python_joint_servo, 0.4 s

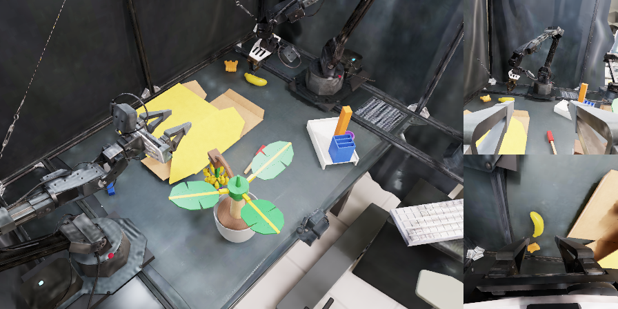R joints -44 -20 51 -9 50 -141, 195 -317 88, 19 1 -98, -18 98 -2, 56. L joints 3 -56 70 -1 -16 -3, 12 176 305, 4 -100 1, -99 -3 10, 63. Camera -510 512 918, 45 -44 -78, -71 -71 0
right.servo_j([-0.770, -0.349, 0.883, -0.158, 0.881, -2.455])
right.gripper.move(0.056)
left.servo_j([0.060, -0.970, 1.228, -0.016, -0.278, -0.060])
left.gripper.move(0.063)

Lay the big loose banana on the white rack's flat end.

right.servo_j([-0.857, -0.324, 0.893, -0.109, 0.826, -2.538])
